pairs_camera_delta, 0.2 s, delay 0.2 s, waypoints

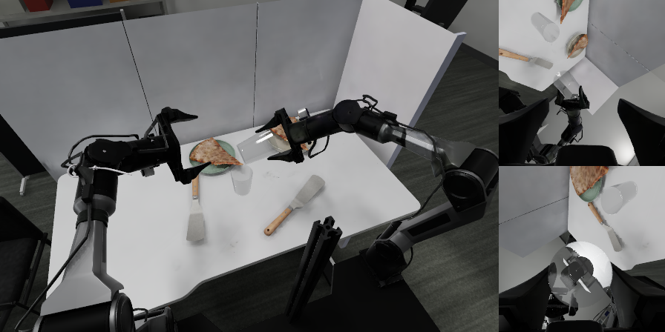R 47 -60 754, -83 24 51, 39 89 21, 71. L -118 -55 646, 63 -23 74, -26 -96 -8, 100. Camera 822, 0 -66 -75

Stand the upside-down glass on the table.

R: position x=-52 y=-34 z=-29 rotation rx=-9.7 ry=-7.0 rz=+6.8 grip=-6 | L: position x=+25 y=-9 z=+35 rotation rx=+0.2 ry=-0.8 rz=-0.4
